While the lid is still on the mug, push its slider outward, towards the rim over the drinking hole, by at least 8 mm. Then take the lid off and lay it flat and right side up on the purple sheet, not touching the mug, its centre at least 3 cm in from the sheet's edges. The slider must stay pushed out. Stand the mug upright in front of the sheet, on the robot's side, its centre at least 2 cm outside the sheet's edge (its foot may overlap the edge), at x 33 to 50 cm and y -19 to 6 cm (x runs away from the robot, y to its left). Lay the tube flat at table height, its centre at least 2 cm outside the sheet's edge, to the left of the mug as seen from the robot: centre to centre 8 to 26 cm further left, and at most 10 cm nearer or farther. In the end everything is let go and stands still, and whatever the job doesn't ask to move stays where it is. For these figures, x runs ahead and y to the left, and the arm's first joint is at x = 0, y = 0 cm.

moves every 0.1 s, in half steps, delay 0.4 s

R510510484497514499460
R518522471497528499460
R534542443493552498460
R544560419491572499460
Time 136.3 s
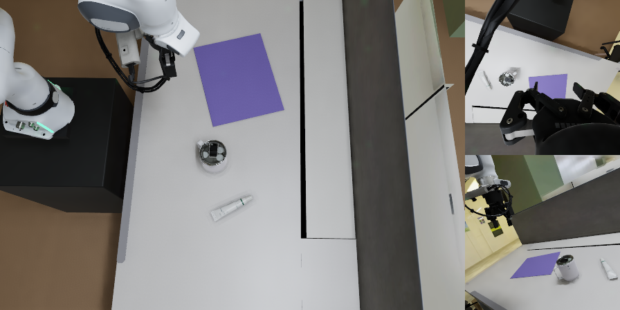C573 R460717383492598516482483597088e352611368

R551574404489586499460
R555580395487592500460
R557582394486594502460
R559582395487594504464
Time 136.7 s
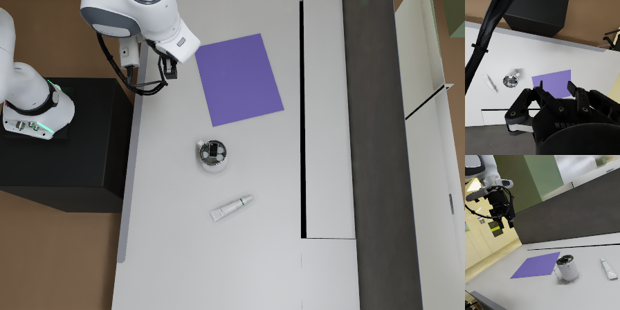C573 R464721377496599516502484599056e355611368

R560580397487596506473
R564578398487596506483
R564576404488596508492
R564576410488596510500
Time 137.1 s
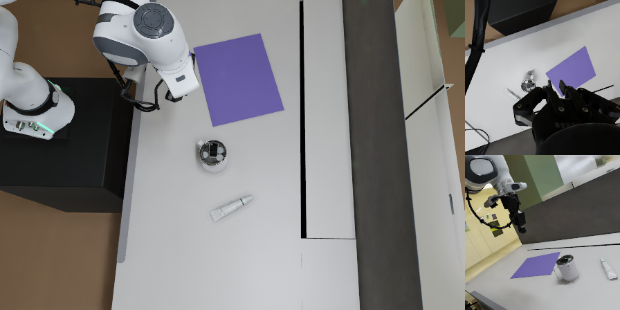C573 R472732362503599511548489587018e365611368

R558578419490592509500
R554582426492588509500
R545584437494576506500
R538584448495566504500
